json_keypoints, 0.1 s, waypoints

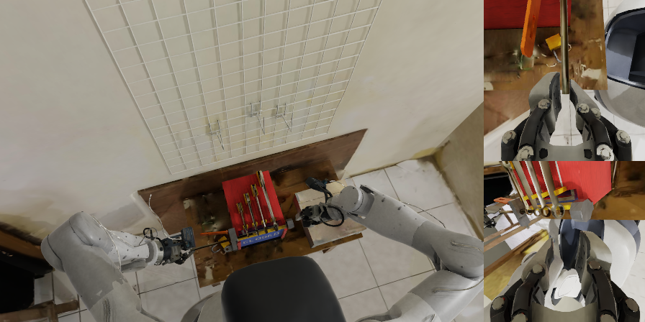R 381 -152 253, 2 59 -80, -5 -80 -60, 26. L 290 228 173, 18 -68 -71, -97 -26 0, 9. Camera 54 43 1481, 41 1 -91, 0 -100 -1
{"right": {"points": [379.3, -223.4, 349.7, 382.5, -133.4, 267.1, 380.3, -170.6, 239.5]}, "left": {"points": [267.9, 309.7, 258.4, 275.8, 224.7, 172.9, 303.7, 232.2, 172.9]}}

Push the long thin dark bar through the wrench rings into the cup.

{"right": {"points": [379.4, -223.5, 349.6, 381.9, -133.9, 266.6, 379.7, -170.0, 239.8]}, "left": {"points": [271.4, 294.3, 258.5, 282.6, 209.4, 173.7, 303.9, 215.1, 173.7]}}
